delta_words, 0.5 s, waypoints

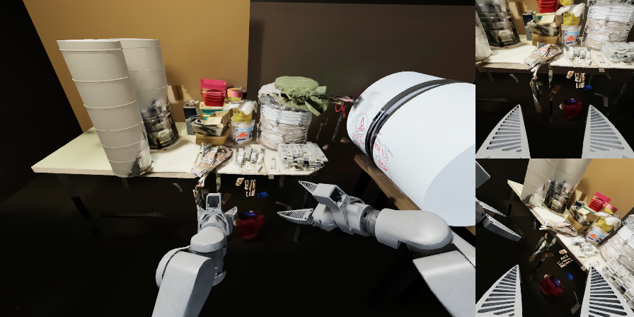R 185 453 467, -47 46 75, 61 -45 65, 119. L -67 550 503, -4 54 84, 100 0 5, 119. Base. Camera 670, 1 54 84, 100 -1 0

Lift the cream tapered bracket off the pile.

R right 0 open 1 L right 0 close 1 B525493500
